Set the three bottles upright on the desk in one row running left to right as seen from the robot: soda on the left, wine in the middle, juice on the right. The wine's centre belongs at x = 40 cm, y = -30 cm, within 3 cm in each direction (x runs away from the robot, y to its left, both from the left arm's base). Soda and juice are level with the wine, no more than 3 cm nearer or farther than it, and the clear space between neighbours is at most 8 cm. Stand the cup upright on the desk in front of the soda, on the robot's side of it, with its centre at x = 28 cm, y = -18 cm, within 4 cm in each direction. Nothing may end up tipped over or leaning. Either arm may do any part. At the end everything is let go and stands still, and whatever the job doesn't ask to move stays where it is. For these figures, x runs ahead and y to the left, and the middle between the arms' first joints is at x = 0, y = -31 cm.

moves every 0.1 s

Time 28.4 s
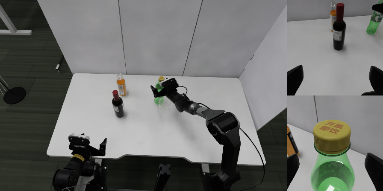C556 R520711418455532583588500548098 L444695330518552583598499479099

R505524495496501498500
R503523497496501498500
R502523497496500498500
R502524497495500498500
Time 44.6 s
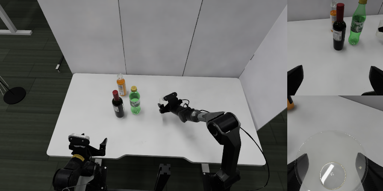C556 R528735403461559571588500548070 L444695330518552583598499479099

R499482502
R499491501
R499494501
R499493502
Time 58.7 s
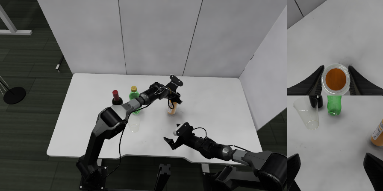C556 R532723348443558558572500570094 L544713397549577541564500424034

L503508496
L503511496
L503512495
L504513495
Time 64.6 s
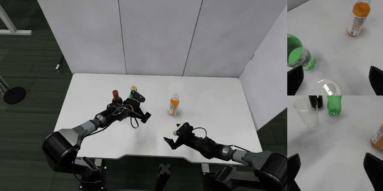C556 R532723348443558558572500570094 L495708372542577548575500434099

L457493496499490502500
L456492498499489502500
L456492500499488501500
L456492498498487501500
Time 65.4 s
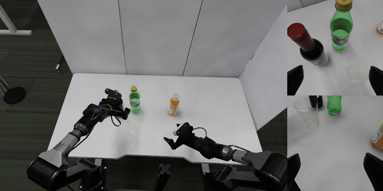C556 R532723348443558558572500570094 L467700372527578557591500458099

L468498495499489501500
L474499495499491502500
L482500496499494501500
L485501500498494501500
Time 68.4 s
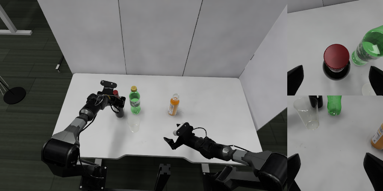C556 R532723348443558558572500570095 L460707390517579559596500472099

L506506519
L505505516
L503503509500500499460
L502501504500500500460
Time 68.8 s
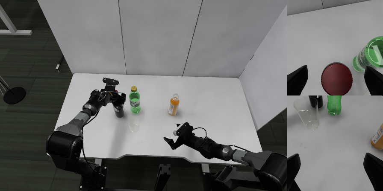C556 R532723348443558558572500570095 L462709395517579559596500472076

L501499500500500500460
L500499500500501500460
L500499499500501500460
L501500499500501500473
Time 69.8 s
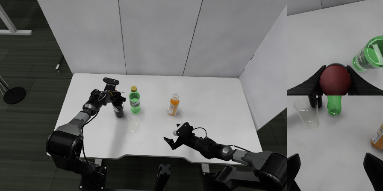C556 R532723348443558558572500570095 L462708395516580557596501471028

L501463501
L501464504505500498490
L502467507508500498490
L503469510510499497490
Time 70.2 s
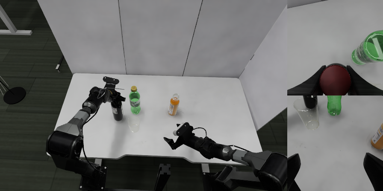C556 R532723348443558558572500570095 L461707393515584552596500471028

L503470510510499497490
L502470510510499497490
L502470510510500497490
L502474509509500497490
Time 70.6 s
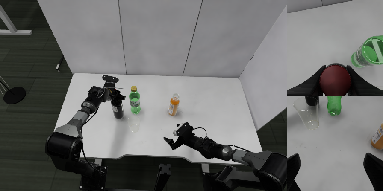C556 R532723348443558558572500570095 L461703394516582555596500472028

L502482507507500498490
L501491504504500499490
L501497502
hold
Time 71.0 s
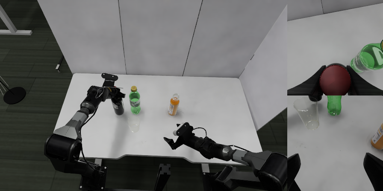C556 R532723348443558558572500570095 L462700395517579559596500472028

hold
L500499516
L501498531501498500490
L502499535
L502503538499498500490
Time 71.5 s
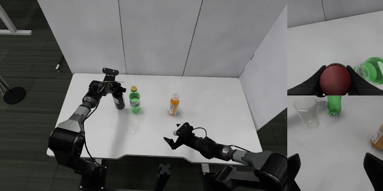C556 R532723348443558558572500570095 L463698404517578561596500473028

L502505540498498500490
L501505543498497501490
L501505528
L502504528
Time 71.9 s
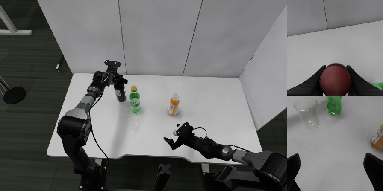C556 R532723348443558558572500570095 L464698417516577561597500475028

L502504532
L502504530
L509503527499500500490
L517503524499502500490
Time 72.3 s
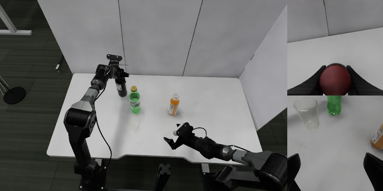C556 R532723348443558558572500570095 L465698427515578561597500476028

L528502520498505500490
L539502516498507500490
L545501512498509501490
L548501506498510501490
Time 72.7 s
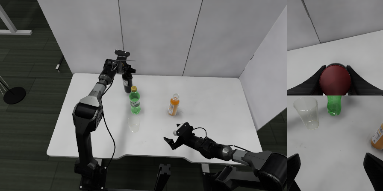C556 R532723348443558558572500570095 L477698434519578560595500470028

L547501502499510501490
L547501500499509501490
L532501498499507501490
L532501494498506501490
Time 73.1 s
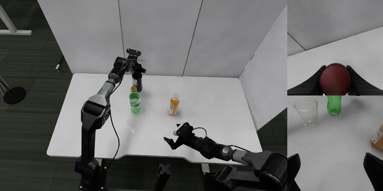C556 R532723348443558558572500570095 L490698435525578558592500461028

L535500490498507501490
L541499489499507501490
L532500490499506500490
L530500482499505500490
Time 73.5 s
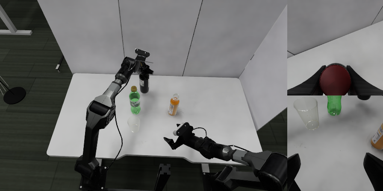C556 R532723348443558558572500570095 L502698432528578556589500454028

L528500475499504500490
L528501472499503500490
L526499463499503500490
L521495458
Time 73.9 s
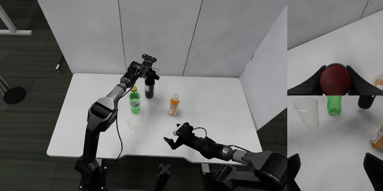C556 R532723348443558558572500570095 L510701423530580553587500451028

L516493455
L510493469
L507497470501501499490
L506502467
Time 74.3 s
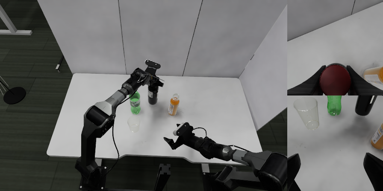C556 R532723348443558558572500570095 L513700412531579553587499450028

L506505463
L506504470
L505507476501501500490
L503508482
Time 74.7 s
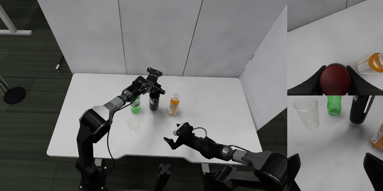C556 R532723348443558558572500570095 L515703402531579552586499450028

L502509484
L501506489
L501507492500501500490
L500507494
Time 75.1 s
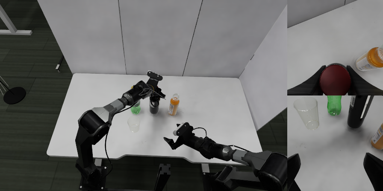C556 R532723348443558558572500570095 L516706399531579552586499449028

L500507495
L499507495
L499507495500500501490
L499507495
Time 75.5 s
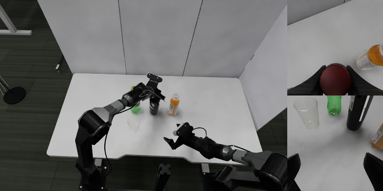C556 R532723348443558558572500570095 L515708399532579552586499449028

L499506495
L500506495
L499505495
L499505495
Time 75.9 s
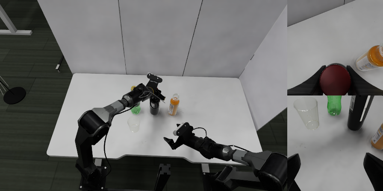C556 R532723348443558558572500570095 L516708399532578553586499449028

L499505495
L499505495
L499505495
L499505496
L498505496
L498505497
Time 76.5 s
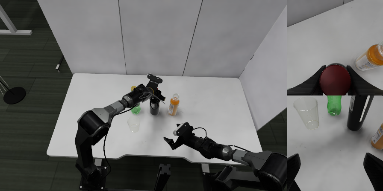C556 R532723348443558558572500570095 L516708398532578554586500449028

L498504498
L499504499
L499504499
L499504499
L499503499
L499503499
L499503499
L499503499
L499503499
L499503499
L499503499
L499502499
L499502499
L499502499
L499502499
L499502500
L499502500
L499502500
L499502500
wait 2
L499502500499500501540
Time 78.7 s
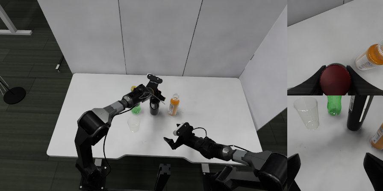C556 R532723348443558558572500570095 L516708398532578553586500449033

L499501500499500501540
L500501500499500501540
L501501501500501500527
L501501501500501500513
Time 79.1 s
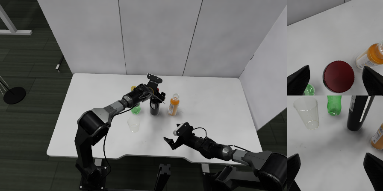C556 R532723348443558558572500570095 L515708398531579553586500449081

L501501500500501500505
hold
hold
hold
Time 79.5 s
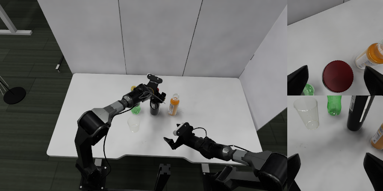C556 R532723348443558558572500570095 L515708398531579553586500449084

L494488492
L489474483500501500500
L483459472500502501500
L479452464499503501500
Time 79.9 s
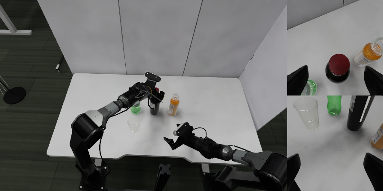C556 R532723348443558558572500570095 L512698393533578554585500448084

L478451460499503502508
L477452459498504502508
L484469471498503502500
L492485484
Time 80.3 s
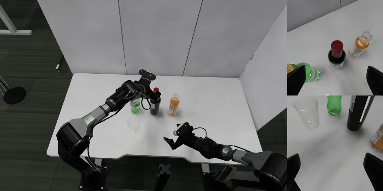C556 R532723348443558558572500570095 L506684384534578552584500445091

L498497493
L499501496
L500500497
L500500497
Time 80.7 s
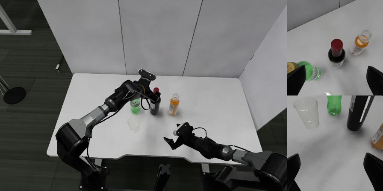C556 R532723348443558558572500570095 L506684382534579551583500445091

L500500497
hold
hold
hold
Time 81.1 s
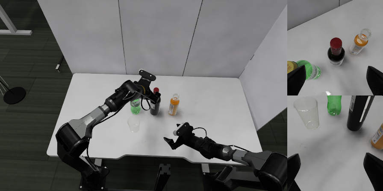C556 R532723348443558558572500570095 L506684382533579551583500445091

hold
hold
hold
hold
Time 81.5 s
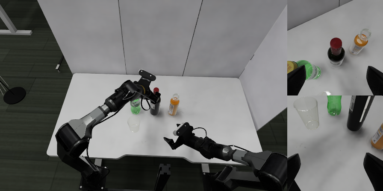C556 R532723348443558558572500570095 L506684382533579551583500445091

hold
hold
hold
hold
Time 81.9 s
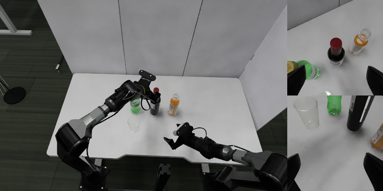C556 R532723348443558558572500570095 L506684382533579551583500445091

hold
hold
hold
hold
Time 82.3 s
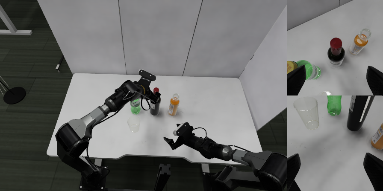C556 R532723348443558558572500570095 L506684382533579551583500445091

done
